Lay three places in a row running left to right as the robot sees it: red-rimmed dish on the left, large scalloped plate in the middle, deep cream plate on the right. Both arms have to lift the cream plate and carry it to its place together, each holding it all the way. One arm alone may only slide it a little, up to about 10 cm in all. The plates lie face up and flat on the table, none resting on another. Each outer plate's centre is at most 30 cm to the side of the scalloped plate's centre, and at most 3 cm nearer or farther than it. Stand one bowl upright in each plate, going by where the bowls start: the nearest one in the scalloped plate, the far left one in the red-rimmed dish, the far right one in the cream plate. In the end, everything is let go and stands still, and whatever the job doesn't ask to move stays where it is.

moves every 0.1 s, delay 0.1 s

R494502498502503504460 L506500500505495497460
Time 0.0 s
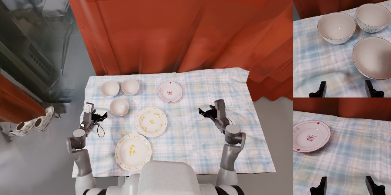C563 R590750358476555580596501527064e589744230 L425755353520558579597498477064e434744224

R488504495505506508460 L512500499510491494460
R481508491505507512465 L521503496511490490466
R478510489504507515483 L524504496511489489485
R474511487503507517493 L528504496509491486494
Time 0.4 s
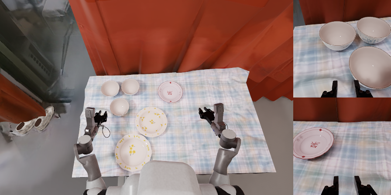C563 R584752356476546586597513520023e578745226 L431755352514544589599490489025e447746219

R473512486502506519500 L532504495508493484500e534494479
R471513486499504520500e477496478 L532503496506495485500e520493479
R472514486497503519500e487494480 L534507494504499485500
R470515484495500518500 L533505495502501485500
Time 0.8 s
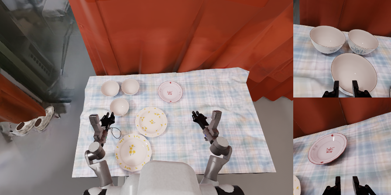C563 R571757351469537588589543514022e565744218 L446756350518531593594466494024e460744212

R470515485494499518500 L532507495498503485500
R471514486493498518500e495497491 L531505496496505485500e493499495
R472513487491498518500e501498492 L530505497495505485500e486501496
R474515486490497516500 L528509496493507487500
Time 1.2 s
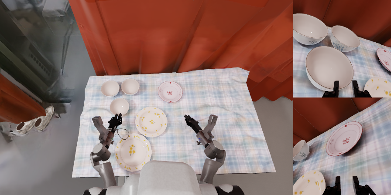C563 R560761346458535584576564511022e560743215 L457758349528531591585447492024e463743212

R474512488490497515500 L528508496492507487500
R474511488489497515500 L525507498491507487500
R476509490489497515500e499501502 L524508499491507486500e488505511
R479509491489498514500e503501502 L519509499491506488500e483505511
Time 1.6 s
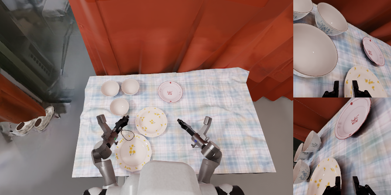C563 R548766341445536575557582502022e557743216 L469762346546536581569428492024e461745215

R481510491490497511500 L515513497490506492500
R485507493492498509500 L512509499493505493500
R489504496494499506500 L506508501495503494500e488503508
R491504497495499503500e506501499 L503509501495503496500e483502505
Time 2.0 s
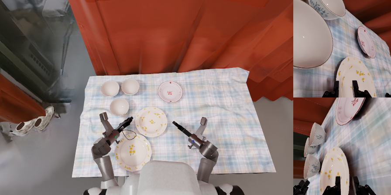C563 R542769339439537570547588494022e557743217 L473766346555539574561421496024e457746219

R492503498497499503500e512501497 L501511500496503499500
R494505496497499501500 L502507500497502499500
R495505496497499501500 L502506499497502498500
R493502497497499502500e509500497 L501506500497502498500e481500502
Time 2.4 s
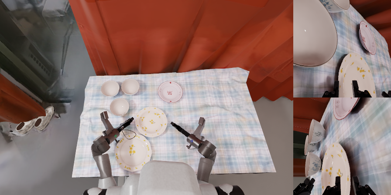C563 R539770338437538567544589491022e559743216 L474769346558541570559419498024e453747221

R493502498497499502500e513501497 L501506500497502499500e476500501
R495504496 L501508499497502500500
R498503497 L501503500
R499502499 Le494500500
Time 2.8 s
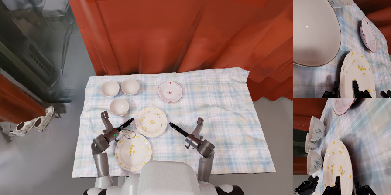C563 R537770337436538566543590490022e561743216 L475770345560543568558419499024e449747222

Le494500499
hold
hold
hold
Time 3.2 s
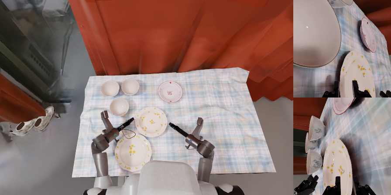C563 R537771337435538566543590490022e561744216 L474770346560543568558419499024e447747222

R497509501499500501500 L504510500
R494518503 L508517501
R487519504e517501500 L515520499
R481515504e517501500 L518517500e484498496
R480512500 L518512499e482498497
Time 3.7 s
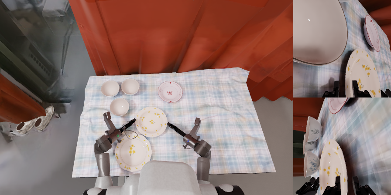C563 R532778339435538566542590489022e565744216 L480777346560542568558419499024e445746221

R483508501 L515512497
R491503502500500500479e507500501 L509505499500501501476
R496500501500500500479e509500500 L503502500500500500476
R500501499500499499491 L499501500500500500488
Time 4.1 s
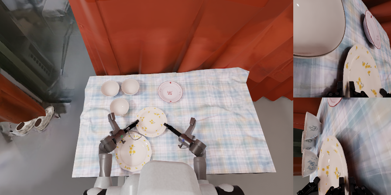C563 R528778340435538566542590490007e567744217 L483779346560542568558419499011e443746221

R501503498499500499494 L499502500499500501489
R501503498499500500494 L499502500499500501489
R501503498499500500494 L499502500500500501489
R502496498 L501496499
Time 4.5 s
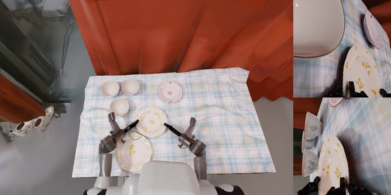C563 R528778340435538566542590490007e568744216 L483779346560542567558419499011e443746220

R504490497 L503490498
R506483498e513499496 L504483499
R507478500e518499497 L505477500e493499499
R505484501 L503483501e490499499
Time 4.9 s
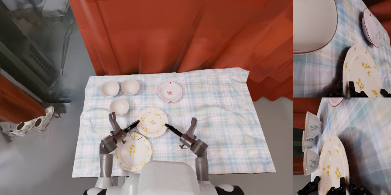C563 R530774338435539565542590488006e570744215 L485774344560544567559419500011e444746220

R502493501 L500493501
R501497501 L499497502
R501497502 L499496502
R501497502 L499496502
R501497502 L499496502
R501497502 L499497502
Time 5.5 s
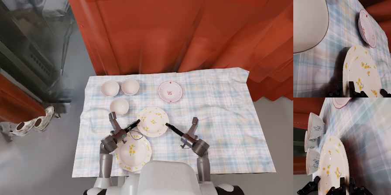C563 R531772338435539565542590489006e571744215 L486773344560543567559419499011e442746220

R501498502 L499497502
L499498501
hold
hold
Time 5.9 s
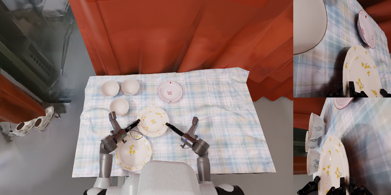C563 R531772338435538566542590489006e572743213 L486772345561543567559419498011e442746221

hold
R511497494500503500495 L511496500500502500490
R522493488500506499495 L522493499500506500490
R528493484500508499495e515487471 L529492498500508500490
R529494483500509500495e519485470 L530493497499508500490e490501513
R530496481499509499495 L532494496499509500490e487500514
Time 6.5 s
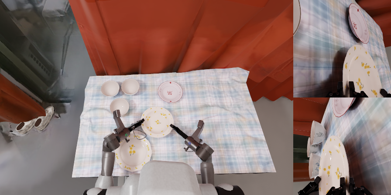C563 R540768333442537572541590486006e574739206 L496769344567542561558418494011e442746224

R530497481499509499495 L533495496500509501490
R531499481499509500495e510480472 L534497497500509501490
R531500481499509500495e513479473 L535498497500509501490e495501518
R530506480499508499495 L534504496500509501490e491500519
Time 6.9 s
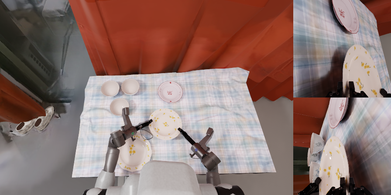C563 R553766326452537579538590481006e577732195 L510767342574542553557419486011e440747230

R528511480499508499495 L533509496500509501490
R525517481498508499495 L531515497500509501490
R522518484498508500495e507483484 L527516498500508501490
R514515488498505500495e512487490 L518513498499506501490
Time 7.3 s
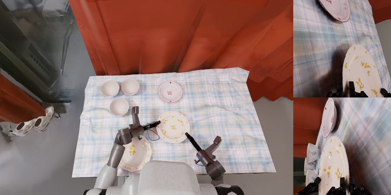C563 R563770320462537585536590476006e578726187 L522771340579542544555419479011e439747237

R511514490 L513512498499503500490e495499509
R510514492499501500495 L512512498e495499506
R509514492 L510511497500501501490
R507512494499501500495 L508509498
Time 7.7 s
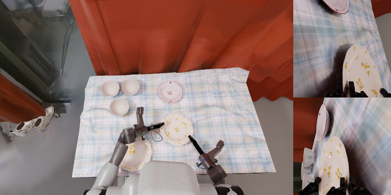C563 R567774317464538585536590475006e581723185 L527775339581543541554419478011e439746240

R506510495e509495498 L507507499500501501490
R506508495e510495499 L506506499
R503509496 L503506499
R501510497 L501508500
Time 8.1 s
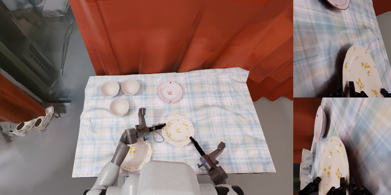C563 R569776316464537585535590475006e583722185 L529777338581543540554419478011e439747240

R500511498 L500508501
R499509498 L500506501
R499507497 L499505500
R499506497 L499505499
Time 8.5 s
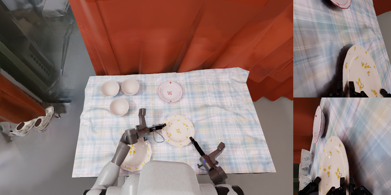C563 R569777317464537586536590476006e583723185 L530778339581542541554419477011e439746240

R499507497498500500515 L499505499500501501514
R499507497498500500515 L499505499500501501512
R498504498499500501511 L500504498499501500509
R497502498 L503503497
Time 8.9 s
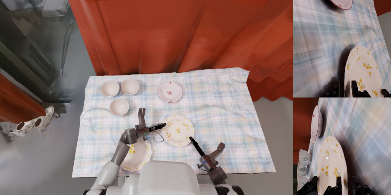C563 R570779316465538585536590474020e584723185 L529779340581543541555419477022e438746241

R497501499e504498500 L503502497
Re504498500 L502500498
L502501498
hold
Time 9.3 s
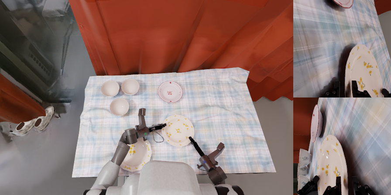C563 R569779316464538585535590474020e585722185 L529779339581543540554419477022e438746241

hold
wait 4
R512494492 L488491504
R523488485 L476483509
R519491488 L478487511
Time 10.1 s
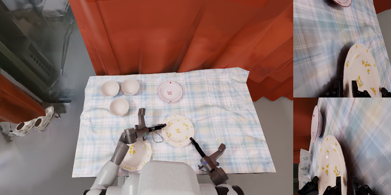C563 R574777312464538585535590474020e586720183 L525776341581543539553419477022e437746240

R508488495 L480488499500497500500
R503481498 L478486486498497499500
R503477499 L473489482498496499500
R503478498 L472492481498496500500
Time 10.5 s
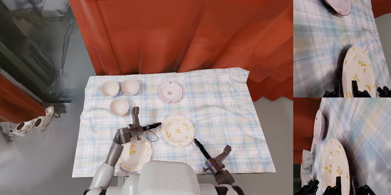C563 R576771311464539585535590474020e587716181 L517771337581542542553417481022e433745235

R501486499 L471496479498496500500e477491473
R501495500 L471497479498496499500e474489474
L470500479498497500500
L471499479498496499500
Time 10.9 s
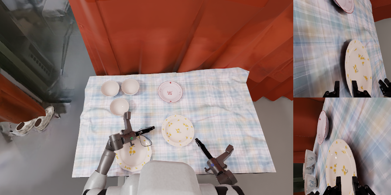C563 R576768311464539585535590474020e587715180 L504769328579542544552416486022e424741223

L471499480498496499500
L471501479497496499500
L471501479498496499500
L471501479498496500500
